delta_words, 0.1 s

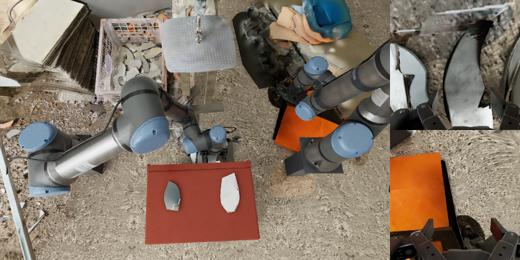R 486 1029 554, 0 100 0, -87 0 49, 87. L 112 1228 316, -1 100 -7, 100 0 -5, 78. Camera 656, 1 93 36, 100 -1 0

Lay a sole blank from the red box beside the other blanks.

R right 0 open 1 L up 5 tipaway 0 open 10
